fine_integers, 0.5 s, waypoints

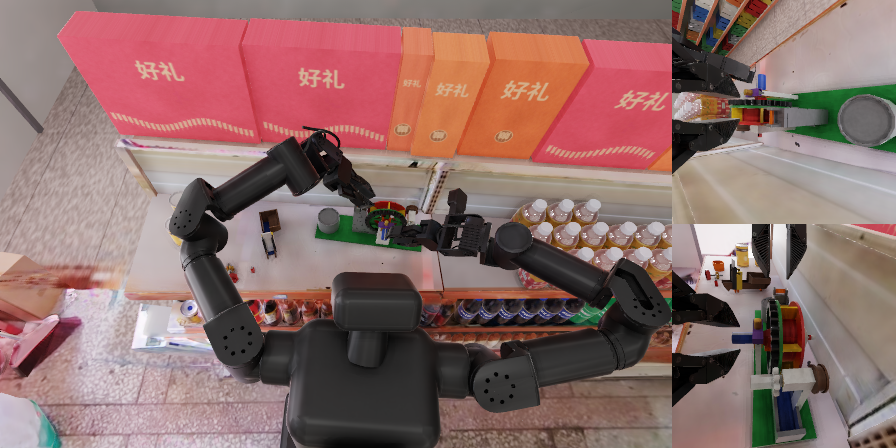R 400 -84 123, 31 66 -68, -5 -70 -71, 29. L 476 -7 189, -5 -68 -73, 100 -7 0, 28. Camera -167 46 1088, 53 3 -85, 8 -100 1
39953,-8427,12342,-23363,2173,-3423,2889,47610,-728,18942,18563,17299,-7326,2756

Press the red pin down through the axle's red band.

39980,-8433,12329,-23367,2168,-3411,3011,47400,-349,19563,18564,17278,-7367,2678
